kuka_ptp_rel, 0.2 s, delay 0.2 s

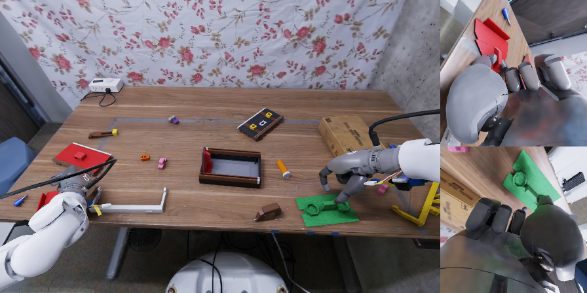R joints -92 -69 17 -128 -26 0 44, 367 -282 77, -22 -2 -98, -97 -11 22, 34, tips -41 -139 236, -40 -182 237, -13 -139 139, 5 -144 129, 24 -149 124. L joints 84 64 17 -115 102 25 -47, 386 505 11, -4 82 -56, 98 13 12, 9, tips -50 159 220, -51 175 221, -25 148 130, -6 153 123, 13 163 111. Camera 39 18 617, 69 2 -73, 1 -100 -1

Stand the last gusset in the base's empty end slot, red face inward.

R: PTP_REL {A1 -0.07, A2 0.23, A3 0.14, A4 -0.06, A5 -0.17, A6 0.07, A7 0.14}
R: GRIP(36.5)
L: PTP_REL {A1 1.49, A2 1.99, A3 -1.91, A4 -2.33, A5 -1.48, A6 0.05, A7 -1.31}
L: GRIP(0.0)
